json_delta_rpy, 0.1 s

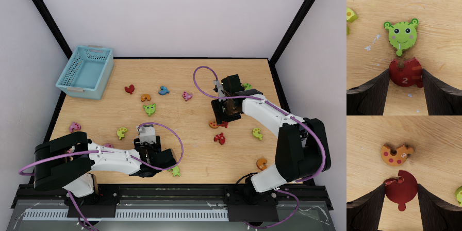R 304 -223 80, 36 9 -93, 27 -96 1, 49. L 197 100 36, 83 13 -54, 15 -99 -1, 49. Camera -119 -3 849, 50 0 -86, 0 -100 0

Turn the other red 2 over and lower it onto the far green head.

{"right": {"grip": 0.41}, "left": {"position": {"x": 1.0, "y": 1.4, "z": -1.1}, "rotation": {"roll": 0.1, "pitch": -0.4, "yaw": -1.4}, "grip": 0.44}}
